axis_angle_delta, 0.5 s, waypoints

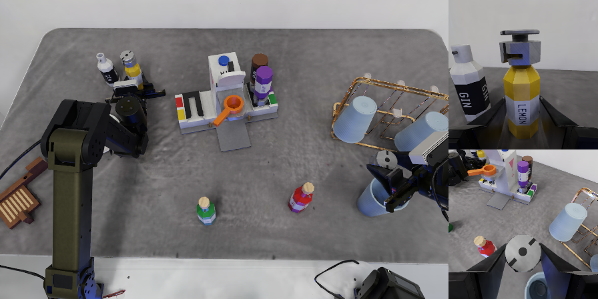R 233 -289 223, 64 46 -62, 58 -81 0, 39. L 593 287 43, 98 18 -2, 18 -98 0, 42. Camera -1 -3 726, 46 2 -89, 2 -100 -1

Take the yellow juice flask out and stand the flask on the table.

right position: 0.0 0.0 0.0; rotation: 0.50 0.86 -0.09 0.1; gripper: 0.0
left position: 0.0 0.0 -0.2; rotation: -0.10 0.99 0.00 0.6; gripper: 6.0
